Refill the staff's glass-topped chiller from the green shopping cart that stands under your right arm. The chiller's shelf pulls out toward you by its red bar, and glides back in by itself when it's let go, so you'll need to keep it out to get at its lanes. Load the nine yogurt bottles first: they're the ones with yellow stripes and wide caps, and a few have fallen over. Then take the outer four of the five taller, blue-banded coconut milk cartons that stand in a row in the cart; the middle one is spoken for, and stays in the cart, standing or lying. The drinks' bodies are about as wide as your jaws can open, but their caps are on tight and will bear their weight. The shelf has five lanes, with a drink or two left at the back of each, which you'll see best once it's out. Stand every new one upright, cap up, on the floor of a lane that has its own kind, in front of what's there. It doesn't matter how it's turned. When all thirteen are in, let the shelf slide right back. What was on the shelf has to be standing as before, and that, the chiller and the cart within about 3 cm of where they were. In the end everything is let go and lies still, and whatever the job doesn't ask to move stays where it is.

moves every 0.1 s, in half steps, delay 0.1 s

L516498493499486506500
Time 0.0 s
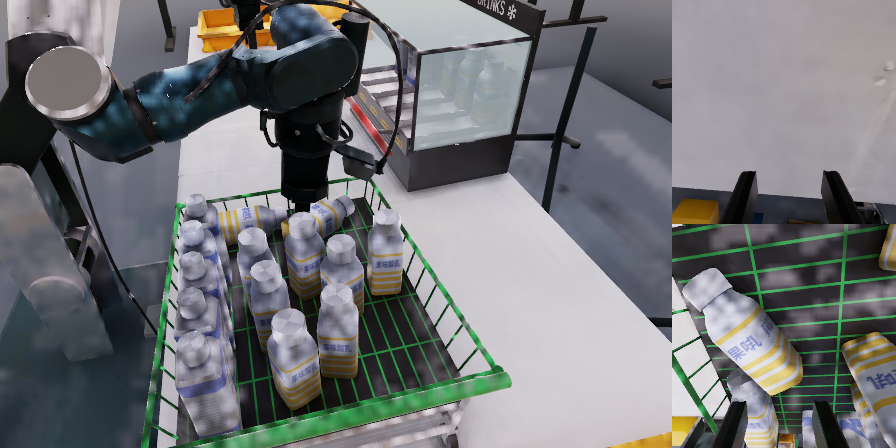C539 R477604393486599508506509401049e425550369 L436603578498600499531499405048e375537591

L529496486496472509500
L552492476493460513500
L561492470491450516500e591500502
L574490466487446516500e596494499
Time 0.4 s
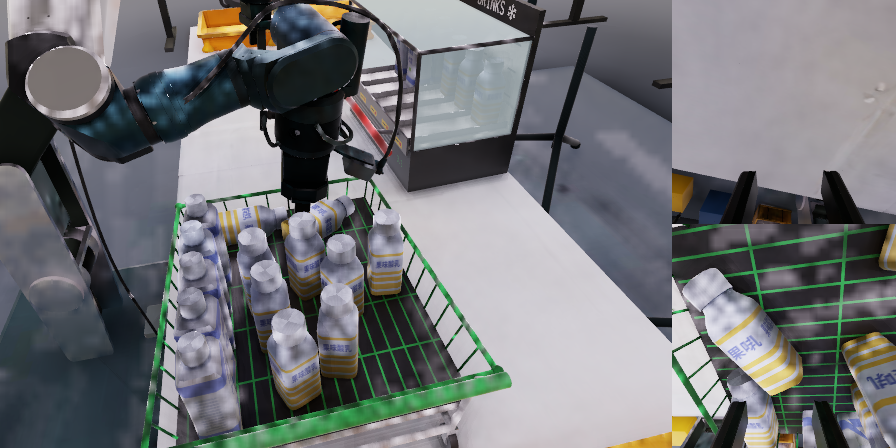C539 R477604393486599508506509401049e425550369 L441602575491599495549500413048e383540590

L573490472486444518500
L572490466483442515500
L573490464481442512500e569500483
L572490466480442510500e560490488
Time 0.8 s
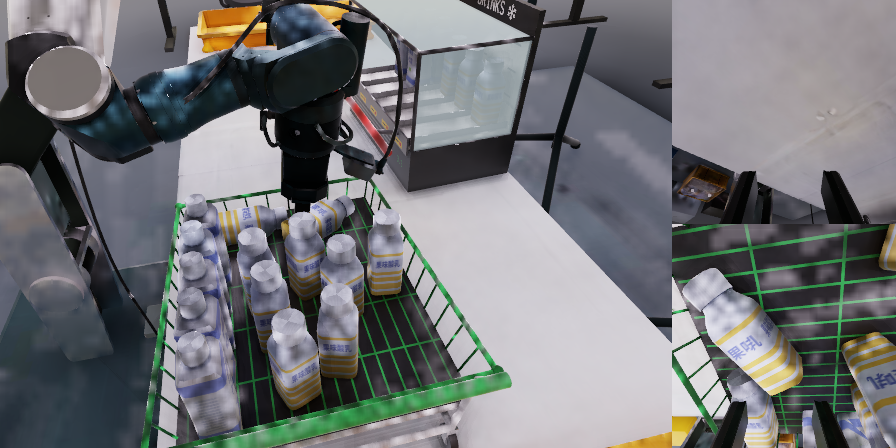C539 R477604393486599508506509401049e425550369 L458600567484596476584500445048e402541587

L573488470480442510500
L574490466476442507500
L575490464477442503500
L570490467478444500500e516502491
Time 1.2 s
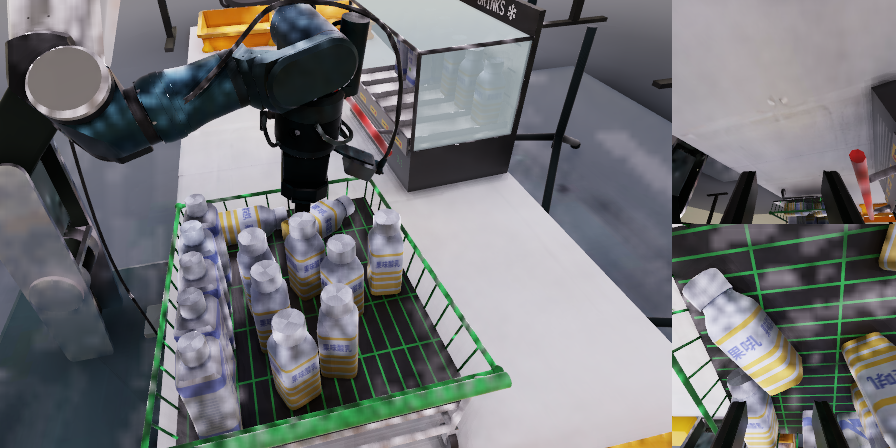C539 R477604393486599508506509401049e425550369 L472598560493590456599501485048e412542584

L567490471478448498500e507502495
L551492482484458499500
L540492482486468497500
L520498490494482499500
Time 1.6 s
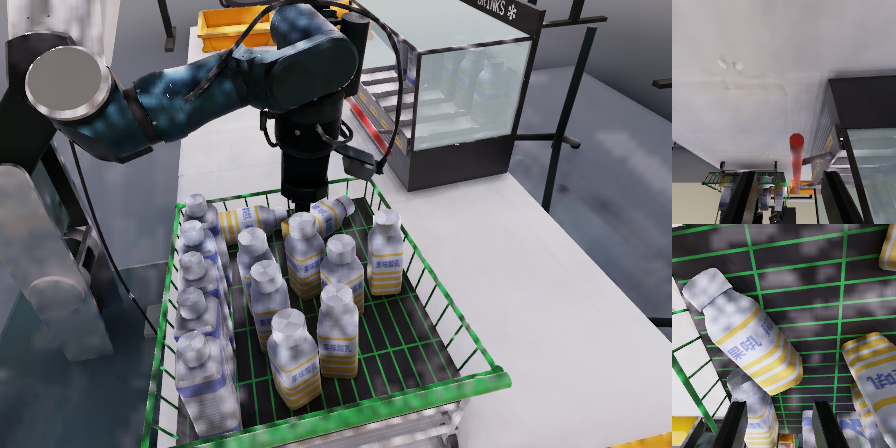C539 R477604393486599508506509401049e425550369 L485596555511583445598500520048e413543582

L505500497
hold
hold
hold
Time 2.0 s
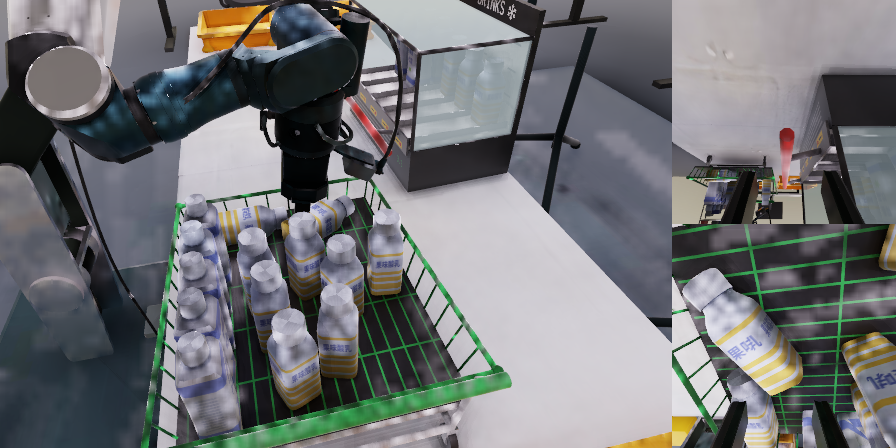C539 R477604393486599508506509401049e425550369 L486596554514582444597500525048e413545581

L504518482
L507536465
L505550454
L506556458
L504550470
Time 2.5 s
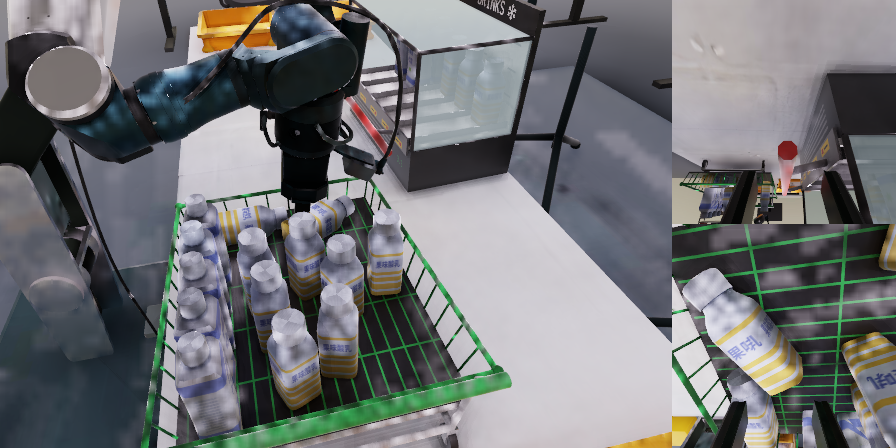C539 R477604393486599508506509401049e425550369 L488604548515582444597500525048e414548579

L504540480
L504520493500502500460
L503506496500502500460
L502498498500500500466
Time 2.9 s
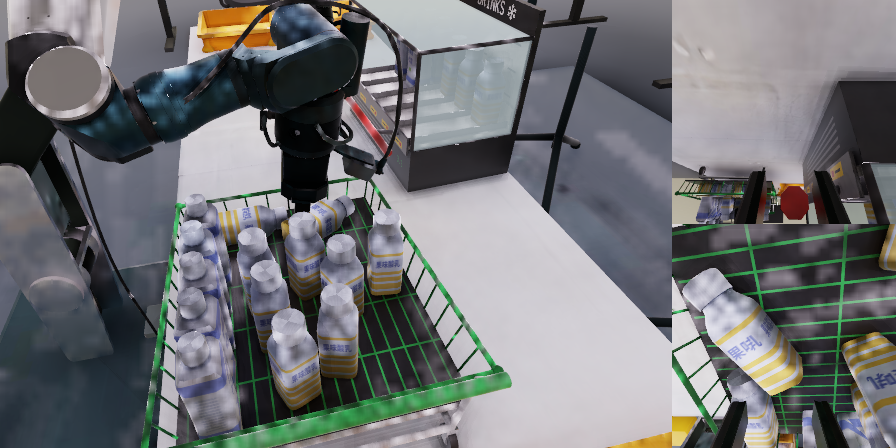C539 R477604393486599508506509401049e425550369 L488610544514582444597500525035e415551575

L500500498500500500486
L500500498500500500486
L500500498500500500486
R500474500499496494500 L485500495
R500448500498492489500 L469500490
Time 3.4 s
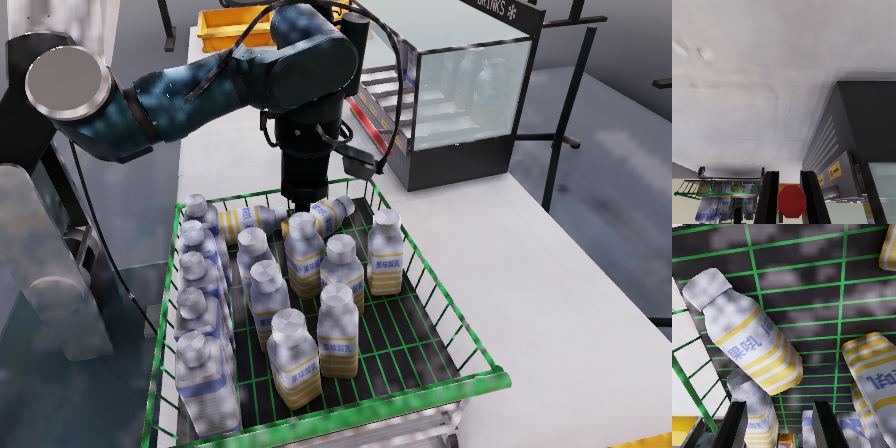C539 R477603393486599508507509401049e425549368 L488610544514582445597500525015e414551576

R502416498499490484500e490446457 L446500485
R502394498500486478500e488428449 L434500482
R502394482497482473500 L427500479
R502406472497482473500 L425500479
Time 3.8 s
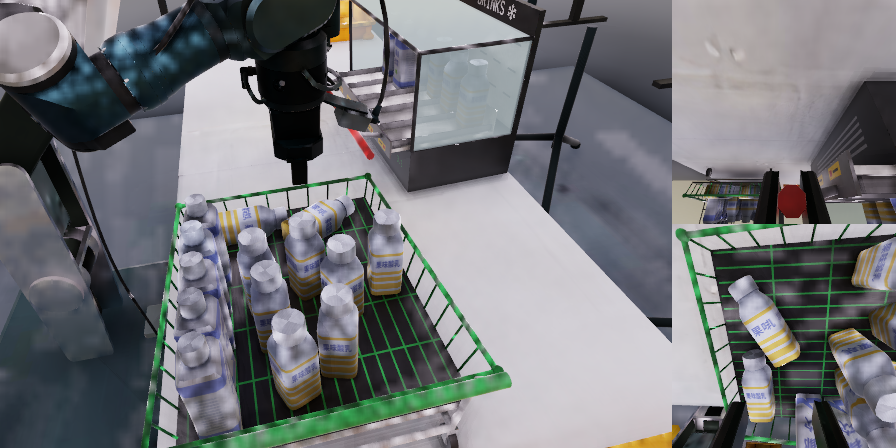C539 R477588393496600508515508401049e423541362 L480610542515582445597499525015e406552579

R496436438500480469500e422458470 L424500480
R494460411503478466500e388468477 L424500480
R488488398504480468500 L425500479
R491504402506482469500 L425500479
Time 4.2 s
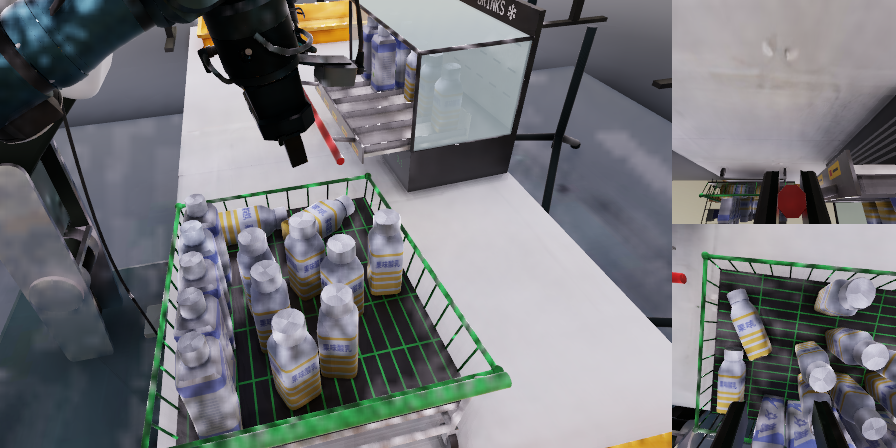C539 R477574380520597511535503407049e407534356 L464610538515582445597499525015e391552582

R497522434507488477500e432510513 L424498480
R505534466505494485500e461506510 L424498480
R500526488503496495500 L424498480
R496512497 L424498480
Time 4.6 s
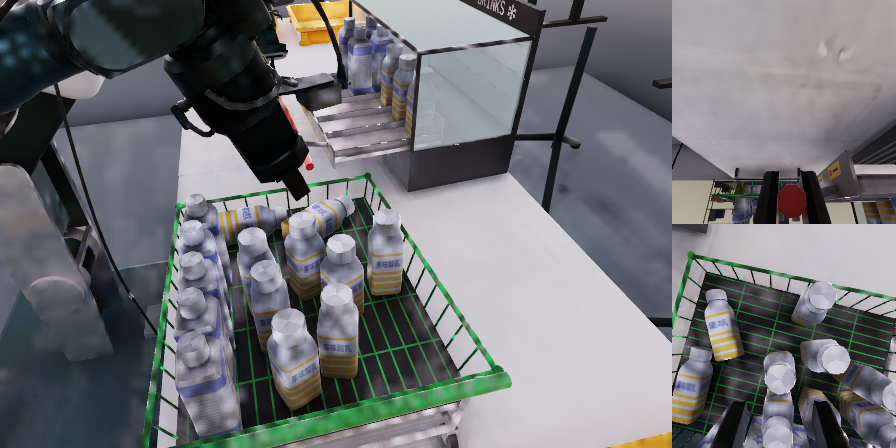C539 R477578368534593516544500410049e394536359 L450610535515582445597499525015e378550583

R500502500 L436498483
L450498486e457494491
L473498492e477500493
L489498496
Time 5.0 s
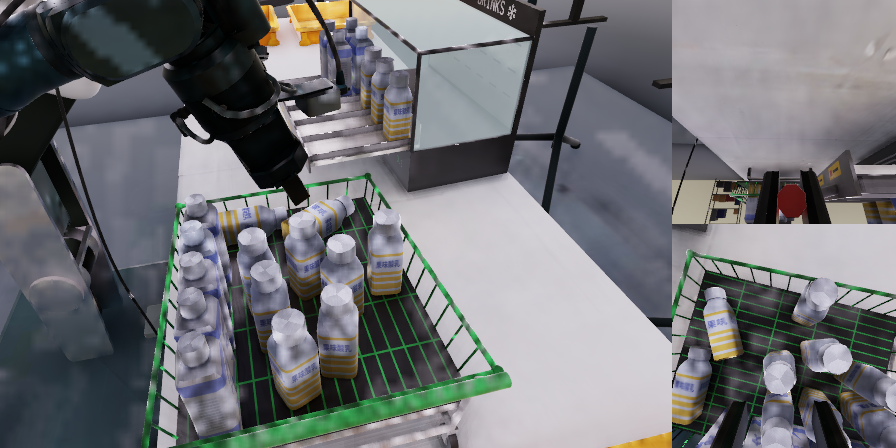C539 R477578368534593517544500410049e394537359 L440610532515582445597499525015e369548583

L496498497
hold
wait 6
R504524503 L500500500
R507550506
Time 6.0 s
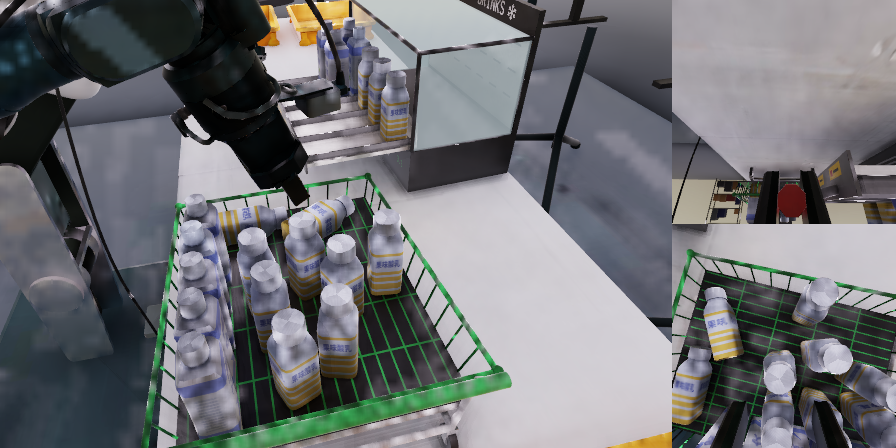C539 R478579368534593517544500410049e394538360 L439610532514582445597500525015e368548582

R507564507
R509566508
R509556506
R509546506
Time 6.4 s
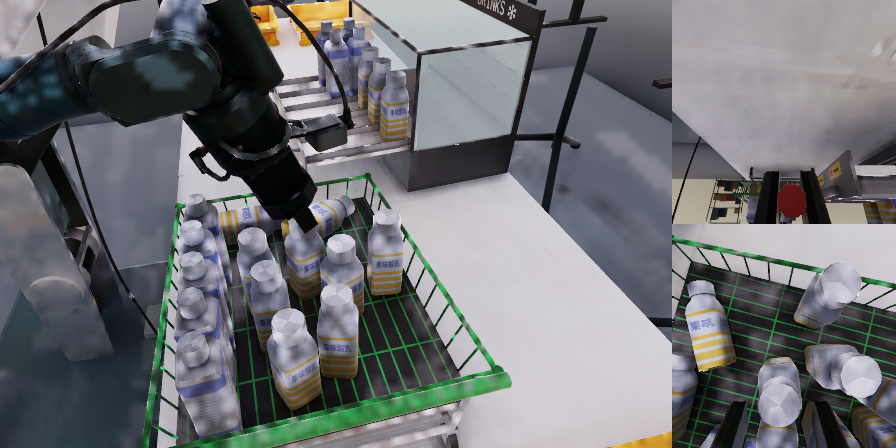C539 R479590369534593517544500410049e394541362 L439610532514582445597500525015e368548582

R505530503
R504518503
R502506500500502500460
R500500500500500500460
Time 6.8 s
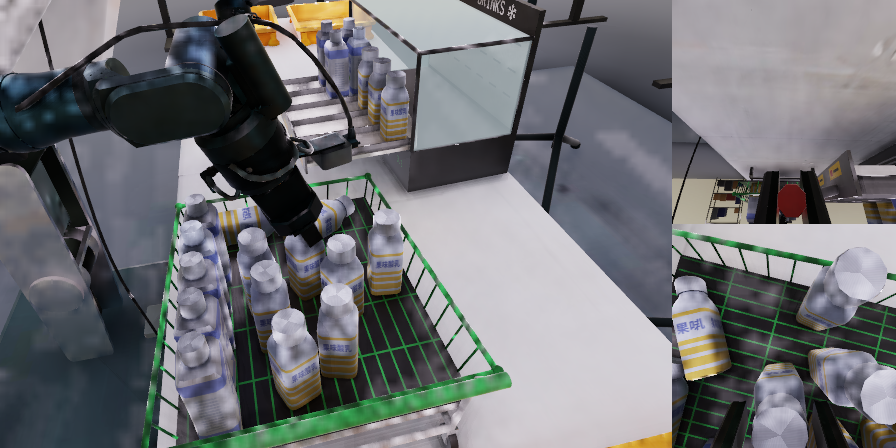C539 R480597370534593517544501410049e395544363 L439610532514582444597500525015e368548582

R500498500498500500465
R500498500498500500465
R500498502500500500465
hold
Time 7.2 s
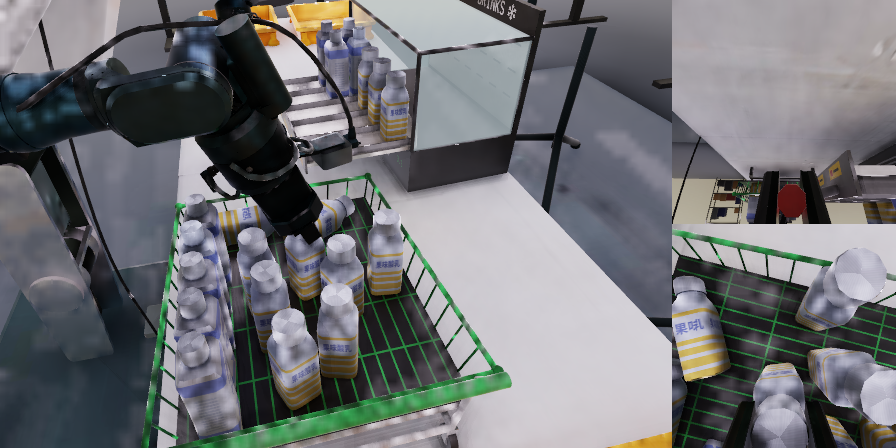C539 R481597370534593517544500410036e395544363 L439610532514582444597500525015e368548582

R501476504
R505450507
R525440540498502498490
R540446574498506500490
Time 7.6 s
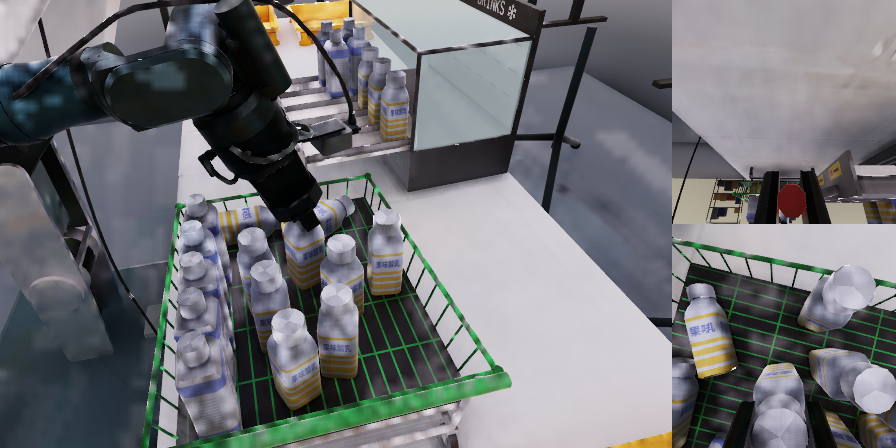C539 R481591372533593517543501410036e397543362 L439610532514582444597500525015e368548582

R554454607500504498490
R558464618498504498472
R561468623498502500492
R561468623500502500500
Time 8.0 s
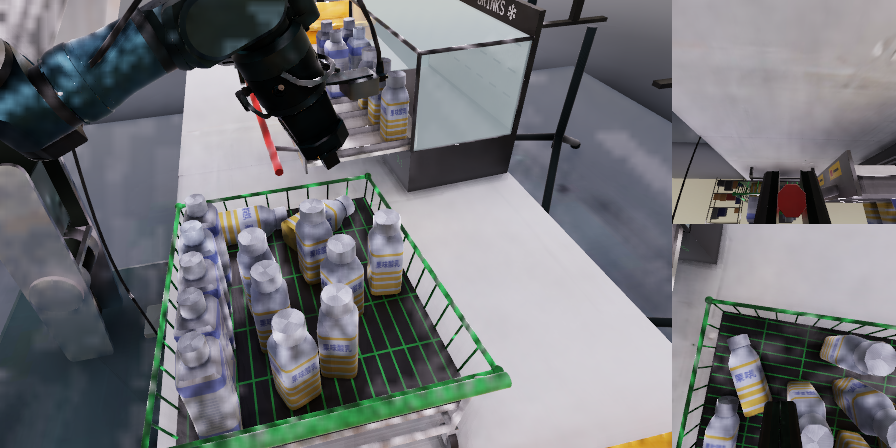C539 R490583390534593515538501407000e409543361 L439610532514582444597500525015e368548582

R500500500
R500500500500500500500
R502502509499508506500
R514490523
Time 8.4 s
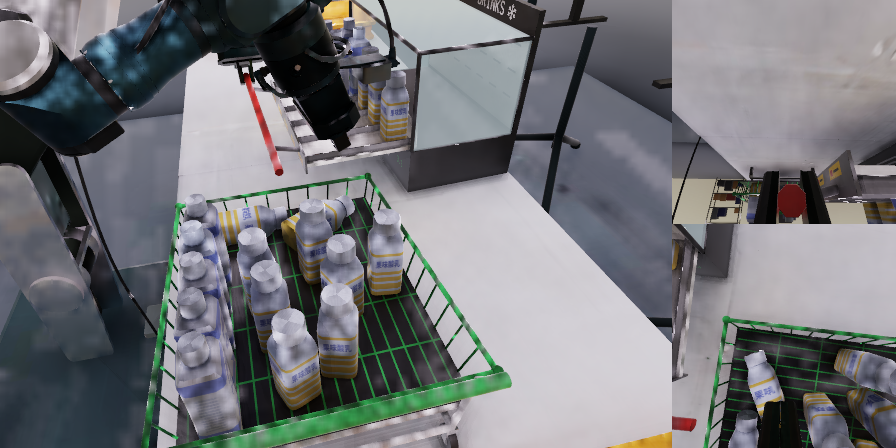C539 R495581401534593514535501406000e419542362 L439610532514582444597500525015e368548582

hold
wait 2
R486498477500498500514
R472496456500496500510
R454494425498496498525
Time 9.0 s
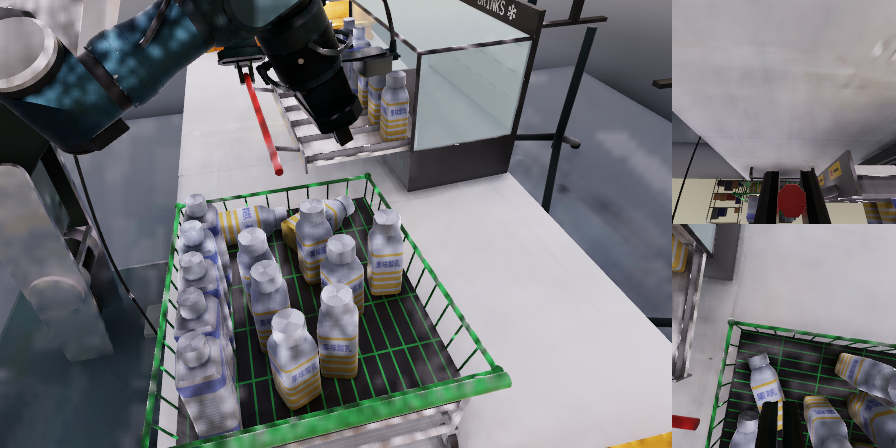C539 R494580399533593515537501407007e418541361 L439610532514582444597500525015e368548582

R441492408498494498518
R440500406500494500527
R447506412500496500518
R469522441500498500513
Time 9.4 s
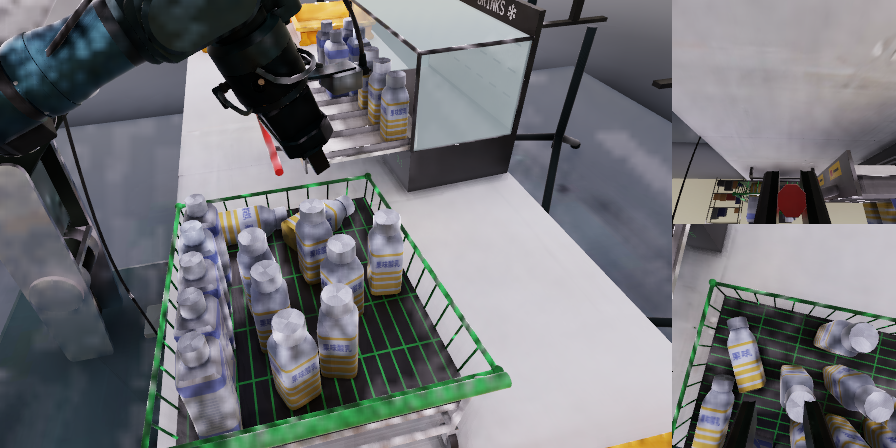C539 R483580382533593516544500410039e403540359 L439610532514582444597500525015e368548582

R488536469500500500505
R498524491
R498508498
hold
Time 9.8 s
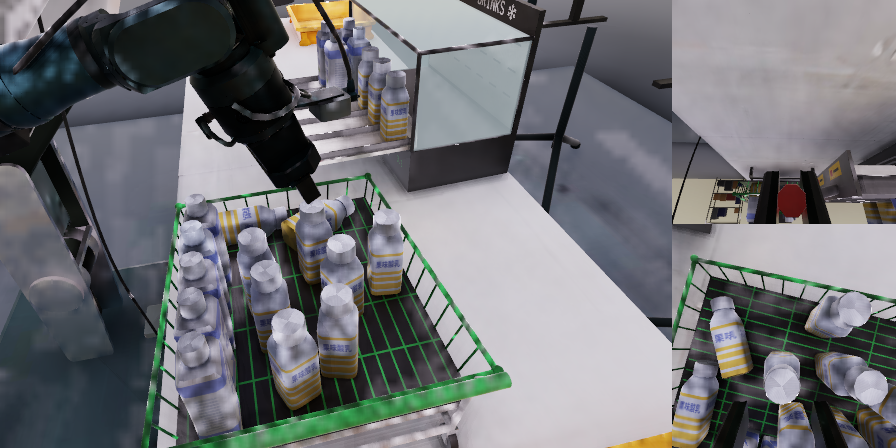C539 R480584376533593517544500410047e397540360 L439610532514582444597500525015e368548582

hold
R508526502
R515550505
R513558509
R513552509
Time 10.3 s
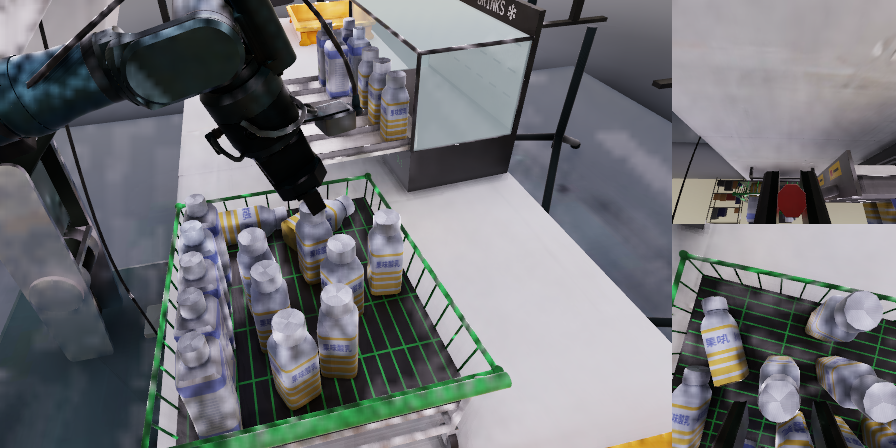C539 R482591377533593516544500410047e398543361 L439610532514582444597500525015e368548582

R507536506
R504522503
R502508500500500498460
R500502500500500500460
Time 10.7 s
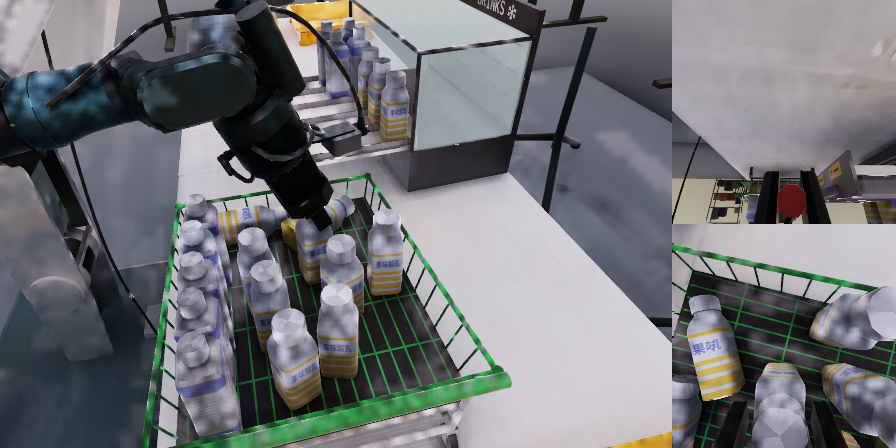C539 R484597378533593516544500410042e399545363 L439610532514582444597500525015e368548582

R500498500500500500465
R500498500500500500465
R500498500500500500465
hold
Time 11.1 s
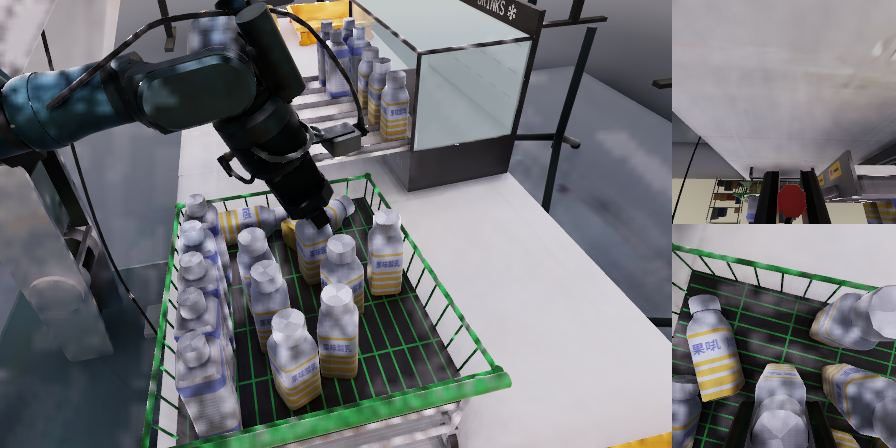C539 R484597377533593516544500410036e399545363 L439610532514582444597500525015e368548582

R502470500
R502440500
R514418519
R521414539
R542432576499502496490
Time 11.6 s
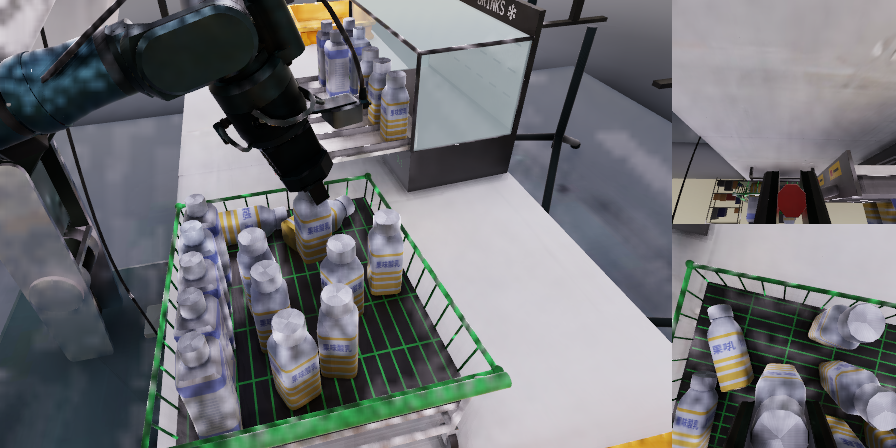C539 R484585380532593517543501410036e403542361 L439610532514582444597500525015e368548582

R557454601
R559472620500500498490
R561478621
R558482624498500500490e623476525
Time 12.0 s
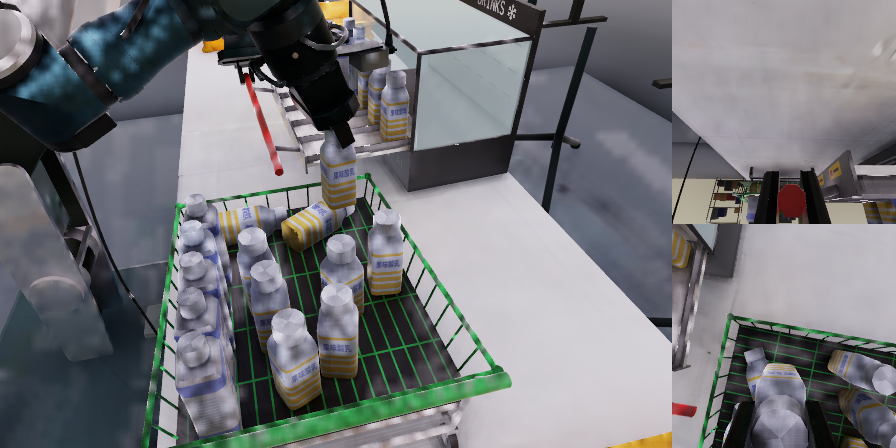C539 R494577398534593515540501408036e418540360 L439610532514582444597500525015e368548582

R561482623e625474540
R548484624498500498490
R537486630500502498490
R512490639500502498490
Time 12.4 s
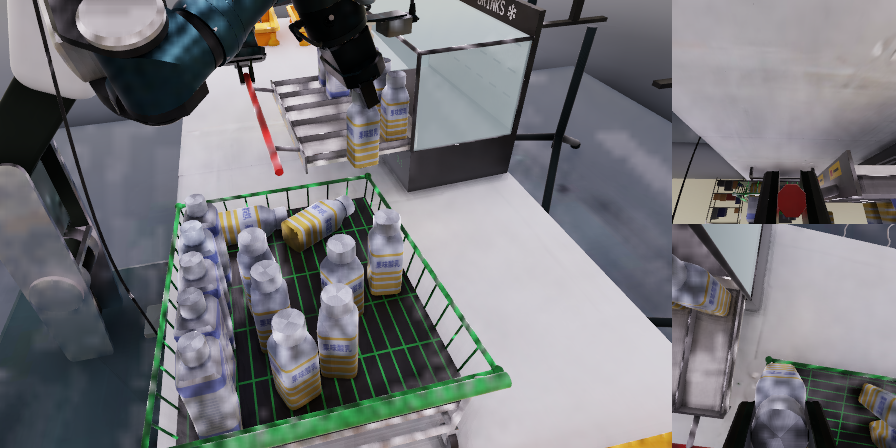C539 R505575422534593514537500407036e443537368 L439610532514582444597500525015e368548582

R496492638500504498490e584496587
R480496639500502498490e574490589
R475496634498504498490
R466498636500504500490
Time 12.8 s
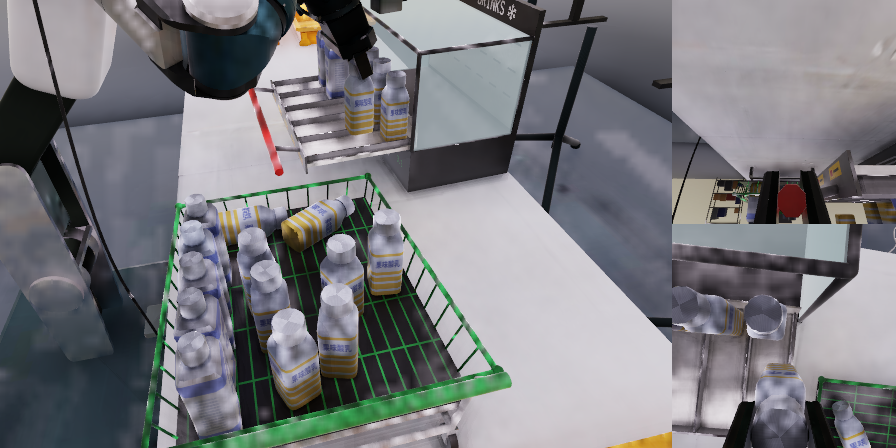C539 R504574453535593512532500405036e461538389 L439610532514582444597500525015e368548582

R466498636500502500490e546492615
R481502631500502498490e539478610
R496506628
R506508601
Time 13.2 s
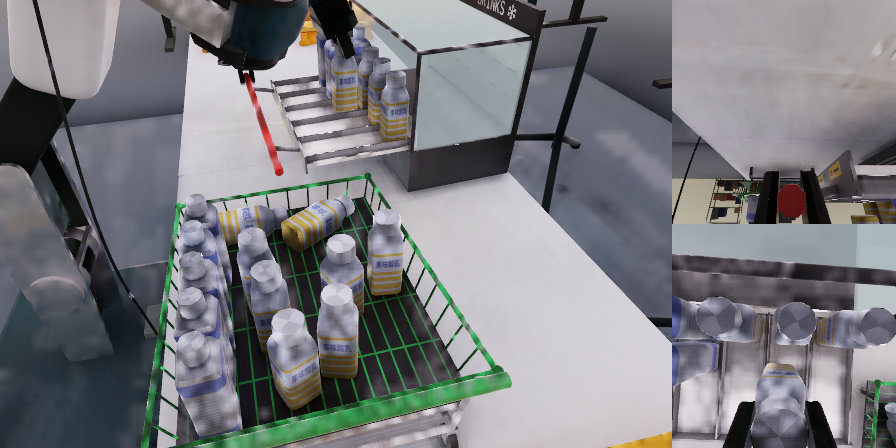C539 R499574480535593511529500404036e469537412 L439610532514582444597500525015e368548582

R509506577
R509504537e512472529
R501500515e511476504
R505498497
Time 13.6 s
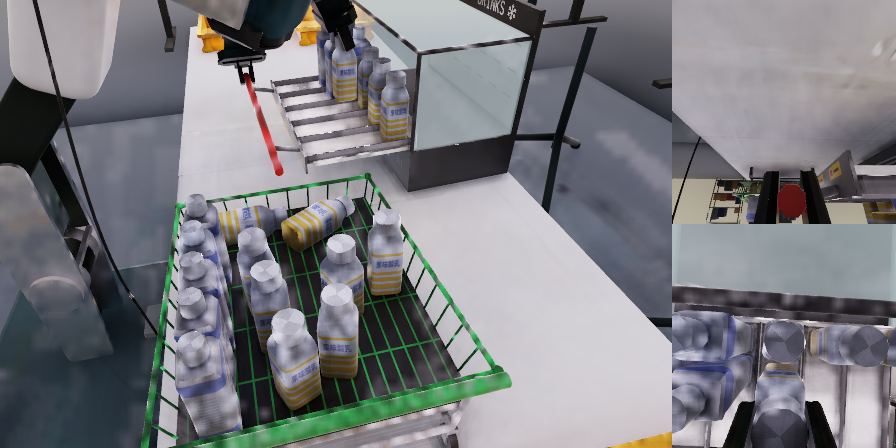C539 R500576493535593511530500405036e471535424 L439610532514582444597500525015e368548582

hold
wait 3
R504516503500502500490
R505536503500504498490
R502542500
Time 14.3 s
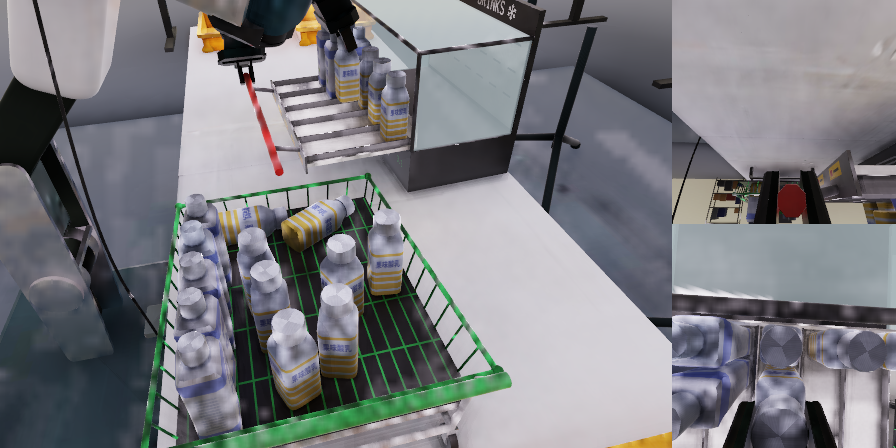C539 R501578493537592511529500404036e472534423 L439610532514582444597500525015e368548582

R498534500e503492495
R498520502e509482496
R502510498
R502504498498500500514
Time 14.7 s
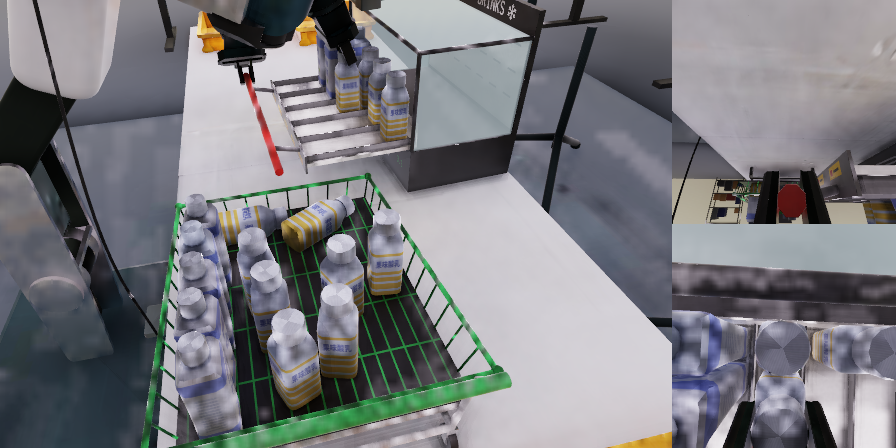C539 R501583493537592511528500404036e472534423 L439610532514582444597500525015e368548582

R500502498500500500508
R500500500500500500506
Re504488499
Re504488499
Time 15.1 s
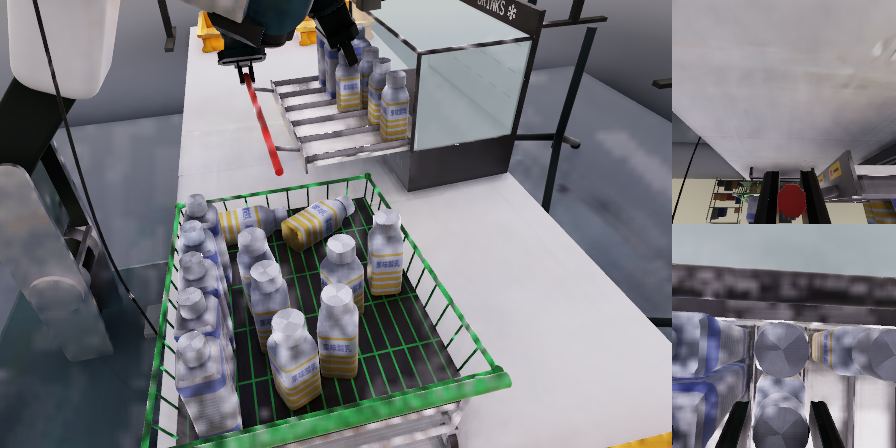C539 R501584493537592511528500404044e472534423 L439610532514582444597500525015e368548582

hold
hold
hold
hold
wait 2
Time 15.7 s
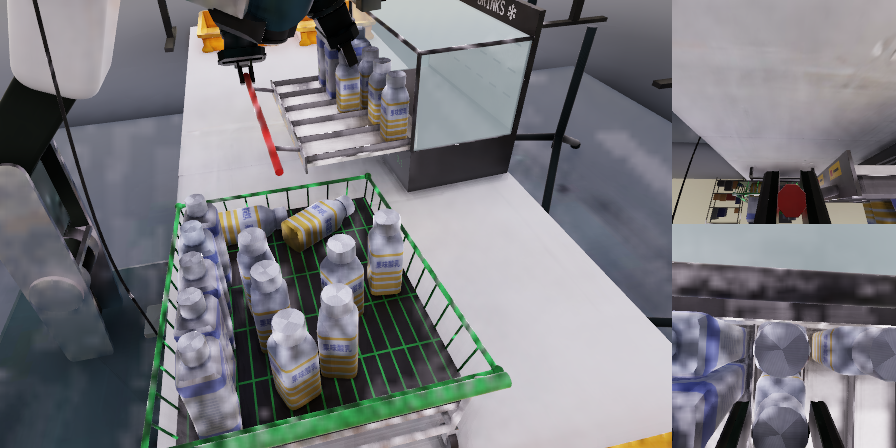C539 R501584493537592510528500404044e472532422 L439610532514582444597500525015e368548582

hold
hold
R493474494
R486448489
R480434459502504500500
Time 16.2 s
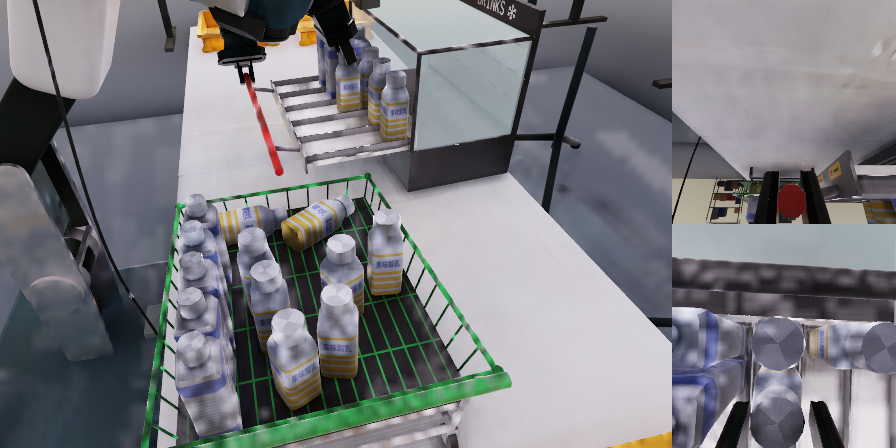C539 R500581492536593510528499404044e473531421 L439610532514582444597500525015e368548582

R474438425500508502500e512452433
R476456395500510502504e505450405
R481466382498508500500
R489482375499506504500
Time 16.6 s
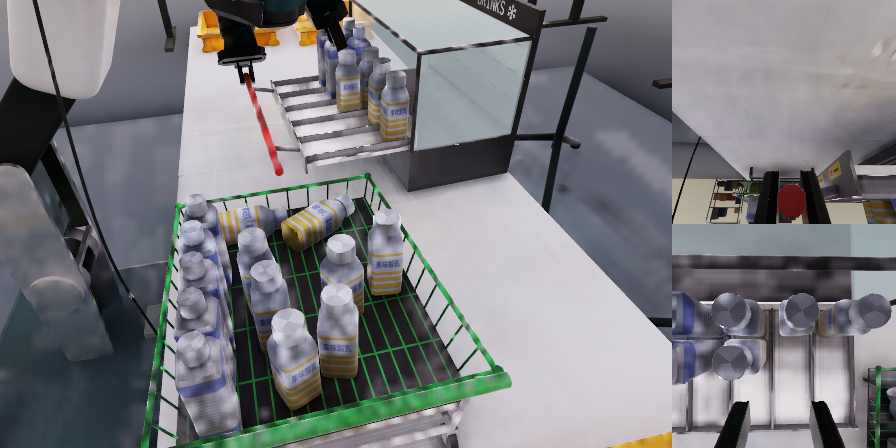C539 R495570475535593508522500403045e474522407 L439610532514582444597500525015e368548582

R497490375499504506500
R502496372498504508500e448448375
R504500372498502508500e435438381
R502500368497504505500
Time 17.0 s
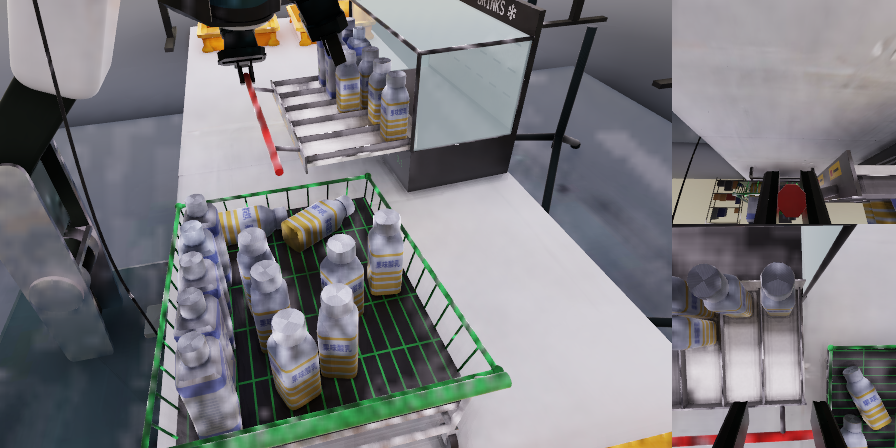C539 R494568450531595507520500402047e465514383 L439610532514582444597500525015e368548582

R494502368499506506500
R483502372499510506500
R473504372497514505500
R462506374497518505500
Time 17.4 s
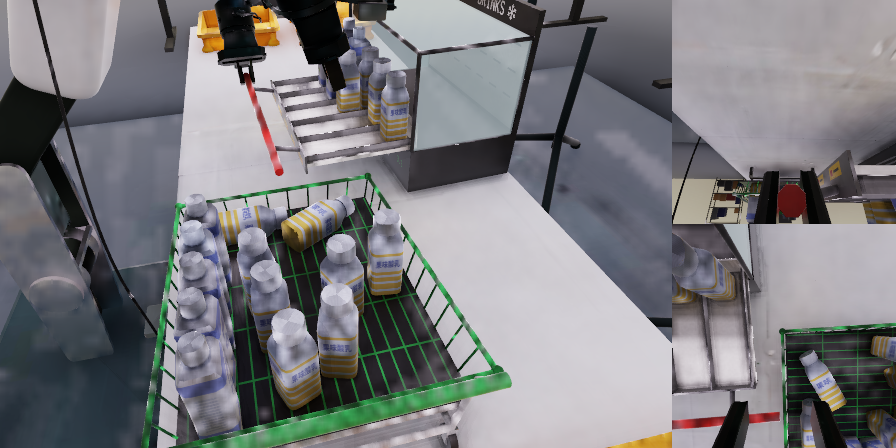C539 R492569424527596505515501401047e447498365 L439610532514582444597500525015e368548582

R454506374497522505500
R444510376497526505500
R437510379497528505500
R432510382497528505500e436404544
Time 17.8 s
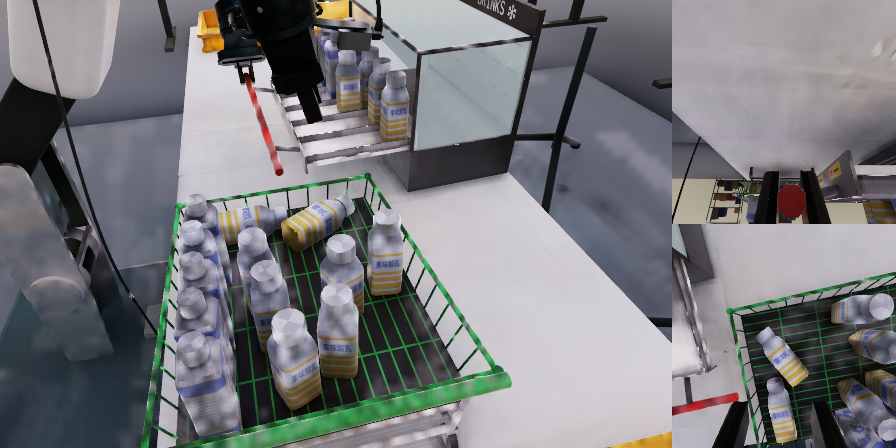C539 R485570402525597502501502400047e429476362 L439610532514582444597500525015e368548582

R432510384497528504500e448424545
R430512384497528505500
R429512386499530506500
R444530403499526504500
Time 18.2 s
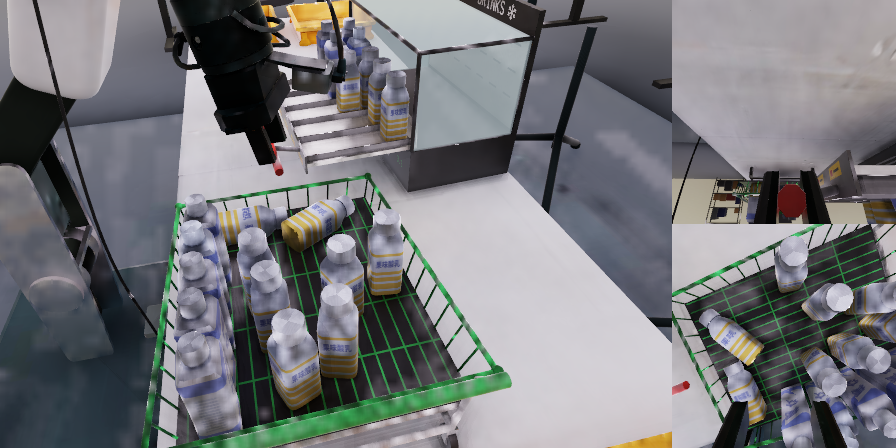C539 R470572376522597496480501402047e418461370 L439610532514582444597500525015e368548582

R457548422500522502500
R472560458502512502500
R486560481
R495538497
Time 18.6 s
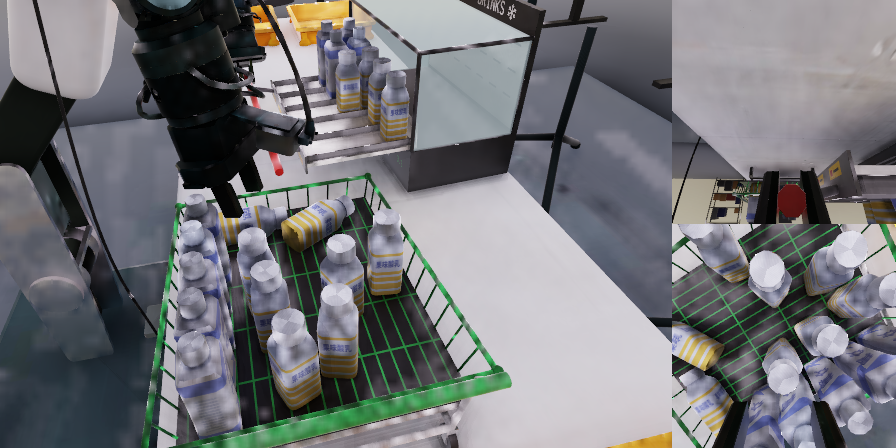C539 R463581363521598493467500406047e419462368 L439610532514582444597500525015e368548582

R496512499
hold
hold
R502528498
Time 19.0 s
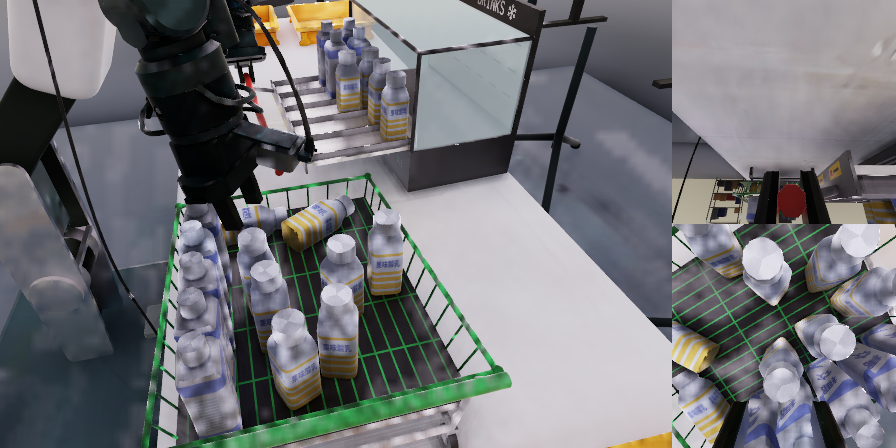C539 R462584363520598494467501406047e421466366 L439610532514582444597500525015e368548582

R507554497
R506562501
R506556501
R504538501
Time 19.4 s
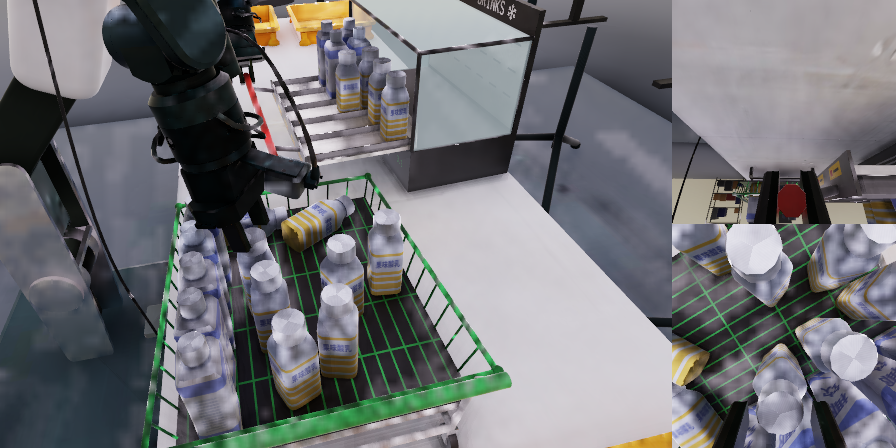C539 R464594362520598493467500406047e424473362 L439610532514582444597500525015e368548582

R502522500
R500508500500500500460
R500500500500500500460
R500498500500500500465
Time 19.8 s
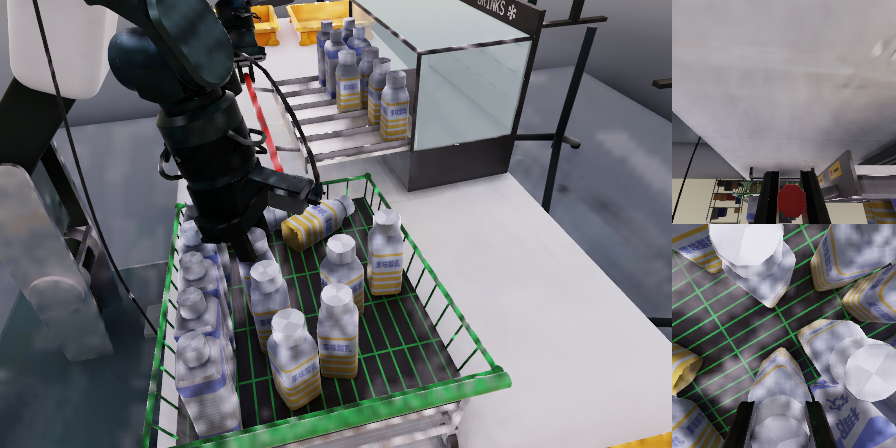C539 R464598362520598494467501406036e426477360 L439610532514582444597500525015e368548582

R500500502500500500465
R502500502500498500465
hold
hold
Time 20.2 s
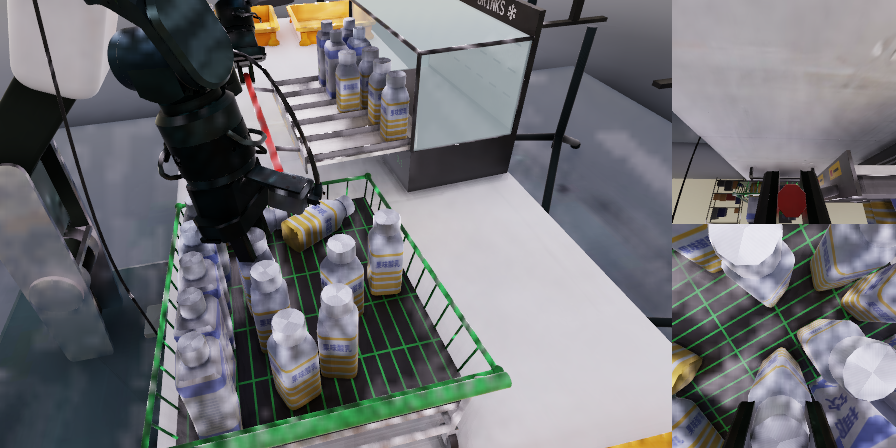C539 R464598362520598494467500405036e425476360 L439610532514582444597500525015e368548582

R501470504
R503442507
R517424526498496500490
R526422550500490500490
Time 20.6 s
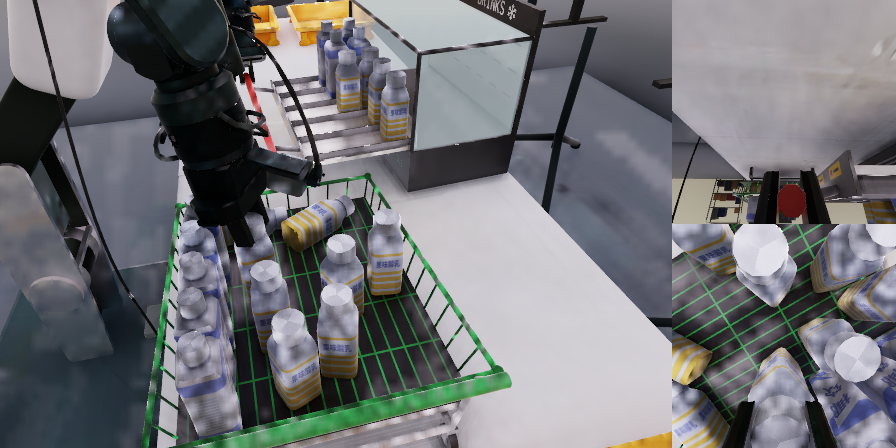C539 R464590363520598494468500405036e424472363 L439610532514582444597500525015e368548582

R544442586500478498490
R554464607498474498490
R560478625502468498490
R560484625502468498490
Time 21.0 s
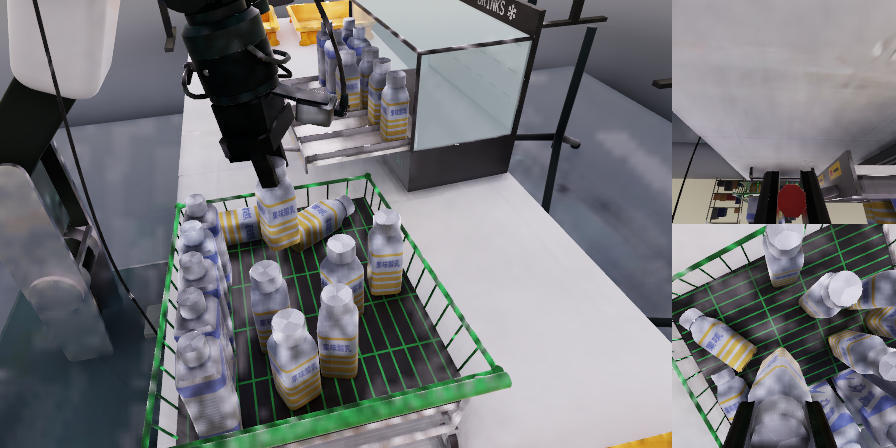C539 R471580378520598495479499402036e423468365 L439610532514582444597500525015e368548582

R560488627502470498490
R560488628502468498490
R561486629502468498490
R560486628502468498490
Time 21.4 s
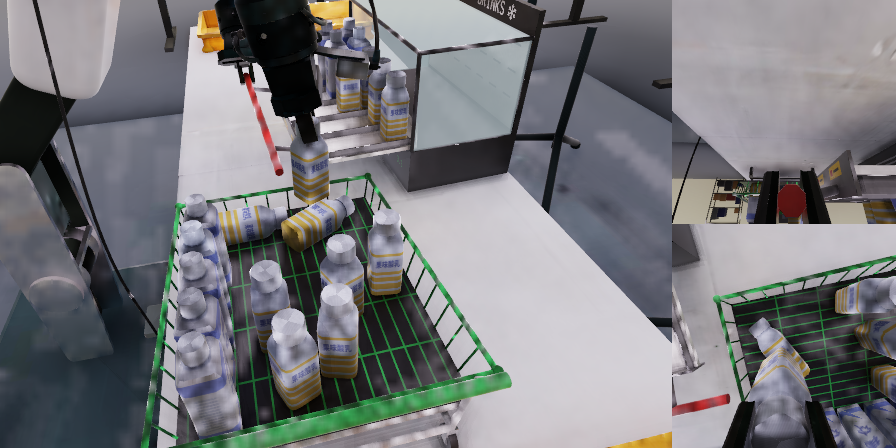C539 R484578405520598500504499400036e436487361 L439610532514582444597500525015e368548582

R544488635505462497490
R527488638505456497490
R500490639502446498490
R483494635502442500490e570578578
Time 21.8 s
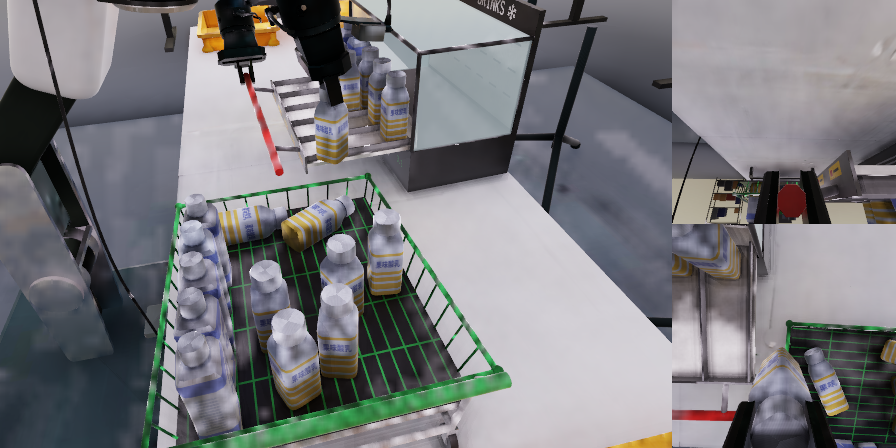C539 R491576432520598507532500405036e454509369 L439610532514582444597500525015e368548582

R467498632502438500490e560570584
R459498630502438500490
R457498630500438500490
R459498630500438500490
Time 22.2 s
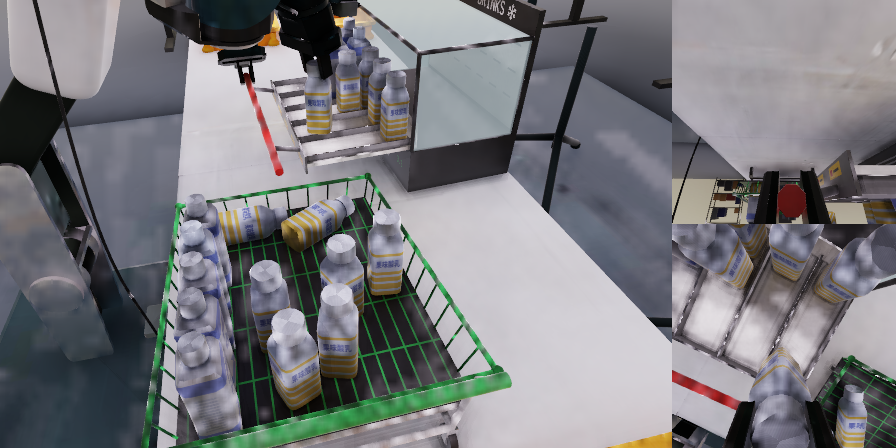C539 R485576455515598514566500425036e465521383 L439610532514582444597500525015e368548582

R489498626502454500490
R516500622502470500490
R530500592500486498490
R529500567
